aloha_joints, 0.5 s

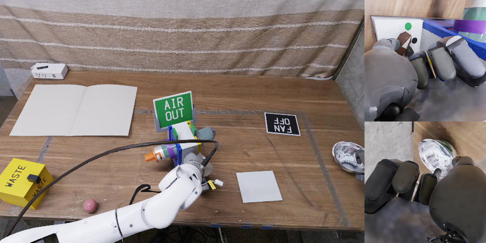R joints -98 -67 19 -95 -38 -12 -3, 477 -593 86, 34 -14 -93, -86 35 -37, 29, tips -13 -148 235, -11 -181 235, 4 -138 136, 28 -137 128, 36 -151 114. L joints 27 22 73 -110 89 28 -60, 461 -59 40, 9 31 -95, 96 -27 1, 12, tips -50 157 218, -49 176 219, -24 140 124, -1 144 121, 16 150 113. Camera 27 -1 824, 66 -2 -75, -1 -100 1
[0.475, 0.391, 1.271, -1.923, 1.553, 0.482, -1.054, 0.13, -0.050, 0.157, 0.218, -0.049, 0.176, 0.219, -0.024, 0.140, 0.124, -0.001, 0.144, 0.121, 0.016, 0.150, 0.113, -1.715, -1.163, 0.332, -1.661, -0.656, -0.213, -0.044, 0.31, -0.013, -0.148, 0.235, -0.011, -0.181, 0.235, 0.004, -0.138, 0.136, 0.028, -0.137, 0.128, 0.036, -0.151, 0.114]

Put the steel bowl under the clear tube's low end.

[0.415, 0.473, 1.302, -1.954, 1.483, 0.294, -0.970, 0.00, -0.050, 0.157, 0.218, -0.049, 0.176, 0.219, -0.024, 0.140, 0.124, -0.001, 0.144, 0.121, 0.016, 0.150, 0.113, -1.546, -1.165, 0.133, -1.565, -0.664, -0.209, -0.101, 0.30, -0.013, -0.148, 0.235, -0.011, -0.181, 0.235, 0.004, -0.138, 0.136, 0.028, -0.137, 0.128, 0.036, -0.151, 0.114]
